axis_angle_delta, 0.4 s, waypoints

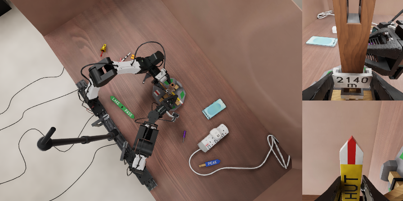R 416 -45 129, 99 11 0, 0 0 -100, 22. L 413 24 139, 10 -96 -26, -99 -11 1, 45. Camera 181 -132 1406, 8 12 -99, 81 -58 0

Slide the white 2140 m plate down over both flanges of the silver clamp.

right position: -0.1 -0.1 0.0; rotation: -0.88 -0.46 0.08 0.3; gripper: 1.1
left position: 0.0 0.0 -0.2; rotation: 0.15 -0.96 -0.22 0.5; gripper: 3.5
